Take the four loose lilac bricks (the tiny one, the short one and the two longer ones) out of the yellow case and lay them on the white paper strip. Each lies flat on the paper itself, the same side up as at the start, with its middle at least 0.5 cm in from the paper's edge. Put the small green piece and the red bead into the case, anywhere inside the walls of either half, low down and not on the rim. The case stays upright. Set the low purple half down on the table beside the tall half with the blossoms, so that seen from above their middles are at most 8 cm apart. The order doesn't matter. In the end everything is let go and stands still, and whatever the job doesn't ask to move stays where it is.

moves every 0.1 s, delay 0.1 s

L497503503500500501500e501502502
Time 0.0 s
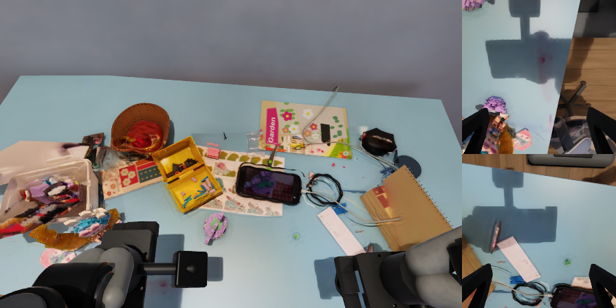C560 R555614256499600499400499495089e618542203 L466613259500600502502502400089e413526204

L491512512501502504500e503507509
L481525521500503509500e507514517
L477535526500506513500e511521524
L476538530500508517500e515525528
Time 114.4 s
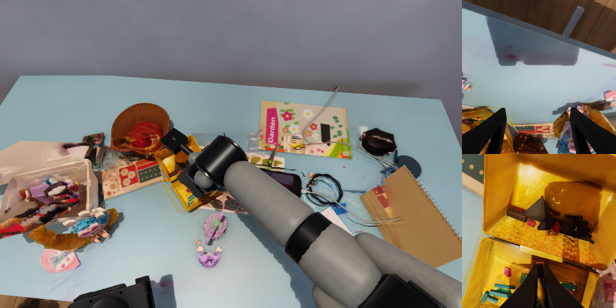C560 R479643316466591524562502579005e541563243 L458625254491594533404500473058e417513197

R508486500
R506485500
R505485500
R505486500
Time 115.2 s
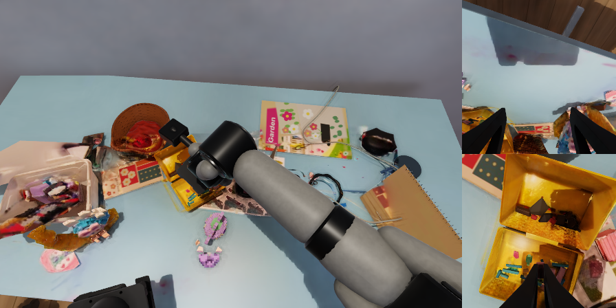C560 R481633315466591525562502578005e547564243 L458625254491594533404500473058e417513197

R503500501
hold
hold
hold
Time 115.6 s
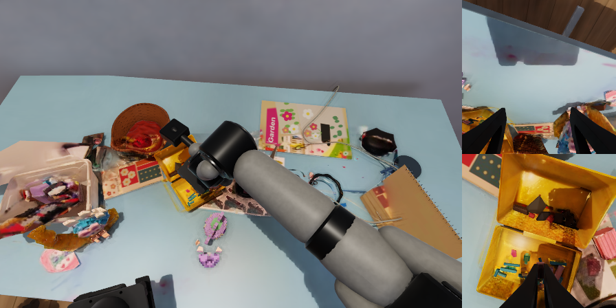C560 R482633315467591525562500578005e548563243 L458625254491594533404500473058e417513197

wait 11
R502500501e502499500
R508500503502499499500e508498501
R517500505505497499500e519495501
R528501506507496498500e530493500
R538501505507496498500e537488499
R547502502507496498500e543483498
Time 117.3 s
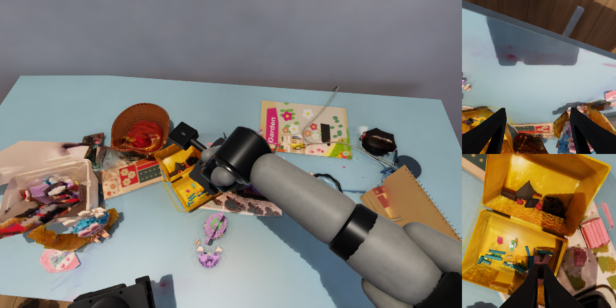C560 R489634315468590529558494581005e556561243 L458625254491594533404500473058e417513197

R557505496505496497500e548478494
R566506488503498497500e551474490
R573506480501502498500e553469485
R579505473499505499500e552465480
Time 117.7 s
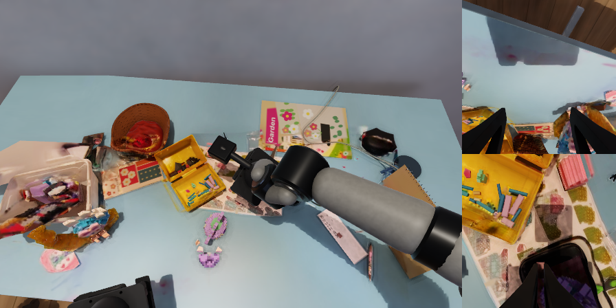C560 R510637310469590532553488584005e574552241 L458625254491594533404500473058e417513197

R582502468497509500500e549462475
R582497465496513502500e545461471
R576494464497515503500e539463468
R568491464497516503500e533466466
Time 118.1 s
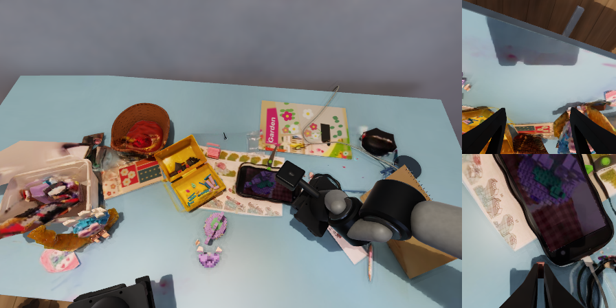C560 R542639295472591530563493577005e593538231 L458625254491594533404500473058e417513197

R557490465497516503500e526471468
R544489471499515503500e519476472
R531491479500512503500e513482478
R517493489500508503500e507490486
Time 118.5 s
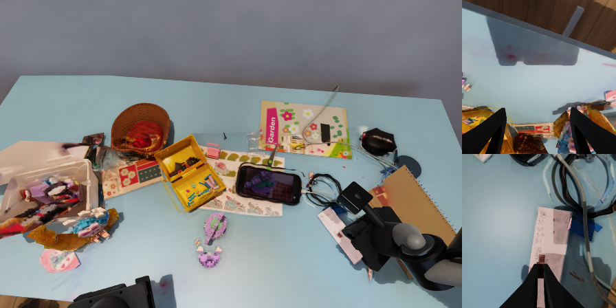C560 R564637281476592532578499562005e603527220 L458625254491594533404500473058e417513197

R505495498501503502500e503496494
R498497502
R497499500
R497499500
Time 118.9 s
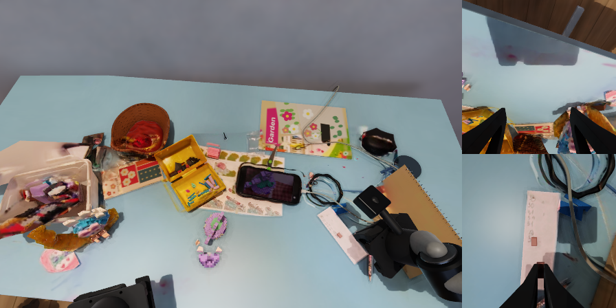C560 R568636279477592533581500558005e605525217 L458625254491594533404500473058e417513197

R497499500
R497499501
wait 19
R500506499
R500511498
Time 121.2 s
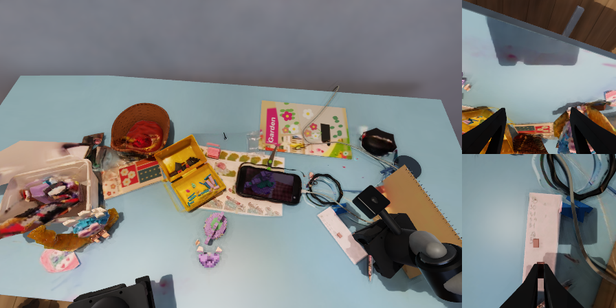C560 R567636279476591533581500558005e605525217 L458625254491594533404500473058e417513197

R501515498
R503517500
R503515501
R502512501
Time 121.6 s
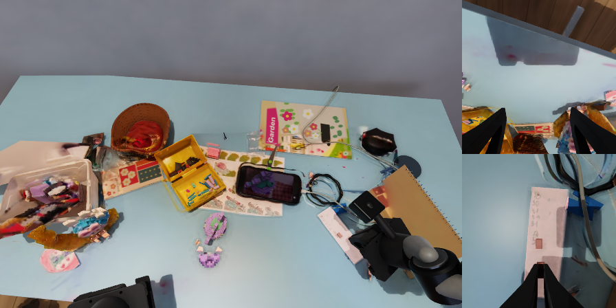C560 R567641278475591533581501558005e604528218 L458625254491594533404500473058e417513197

R502511501
R502509502
R502507502
R502504503
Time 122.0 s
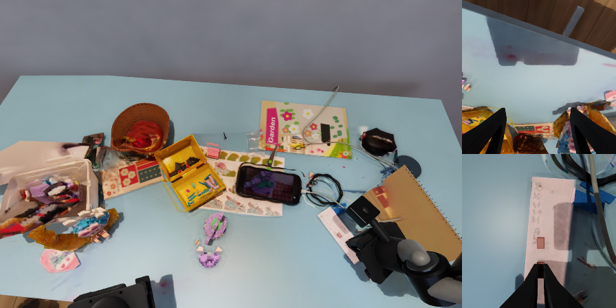C560 R567645277475591532581502558005e604531219 L458625254491594533404500473058e417513197

R502503504
R502502504
R502501504
R503501503
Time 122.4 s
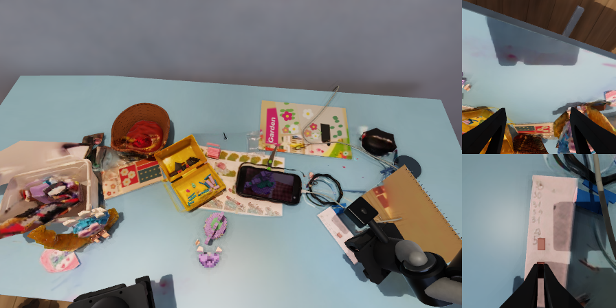C560 R566646277475591532581502559005e604532219 L458625254491594533404500473058e417513197

R503501503
R501500502500500499515
R501500502500500499515
R500500501500500500510
